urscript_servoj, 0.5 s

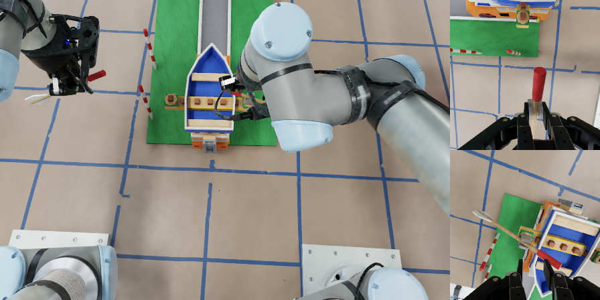R joints 112 -99 116 -128 -93 -178, 419 -80 267, 34 9 -94, -31 95 -3, 33. L joints -85 -69 -113 -81 90 91, 383 271 302, 11 1 -99, -99 -6 -11, 23. Camera -4 -44 900, 39 1 -92, 5 -100 1
servoj([1.9479, -1.7351, 2.0283, -2.2384, -1.6216, -3.1063]) # right
rq_move(158) # right
servoj([-1.4868, -1.2015, -1.9736, -1.4185, 1.5784, 1.5829]) # left
rq_move(189) # left

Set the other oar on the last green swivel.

servoj([1.9245, -1.7543, 2.0537, -2.2731, -1.5753, -3.2500]) # right
rq_move(156) # right
servoj([-1.6074, -1.2363, -1.9629, -1.3827, 1.5928, 1.4799]) # left
rq_move(255) # left
